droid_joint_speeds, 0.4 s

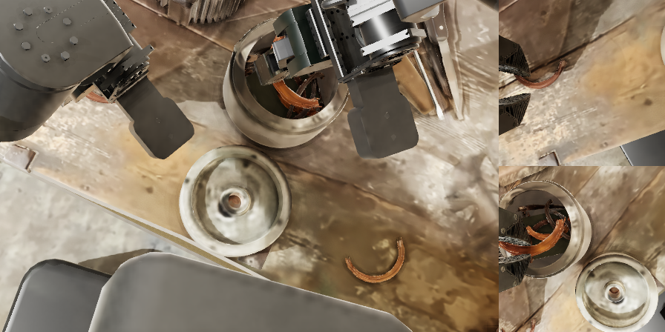R joints -111 -22 115 -92 25 -54 43, 405 -22 133, 5 10 -99, -61 79 5, 12. L joints -97 49 -121 -138 -6 62 -66, 345 196 43, 9 15 -99, -86 51 0, 23. Camera 121 56 840, 23 -11 -97, 29 -94 17

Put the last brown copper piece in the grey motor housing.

[0.13, 0.01, 0.01, 0.02, 0.17, 0.07, -0.08, 1.00, 0.10, -0.07, -0.04, 0.10, -0.01, 0.01, 0.08, 0.75]
